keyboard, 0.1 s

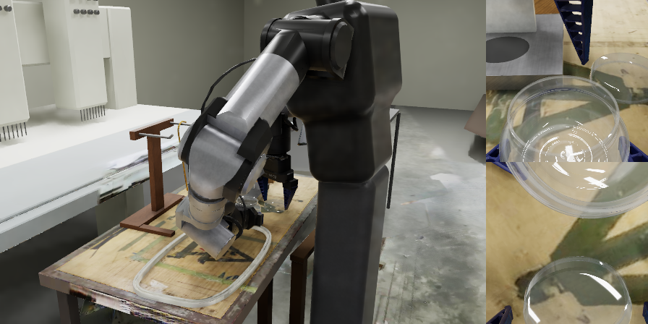R 94 479 1139, 0 100 0, -65 0 76, 83. L 10 480 1076, 33 21 92, 94 0 -34, 72. Camera 497, 0 30 95, 100 0 0

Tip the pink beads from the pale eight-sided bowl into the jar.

R> r8 L> x40
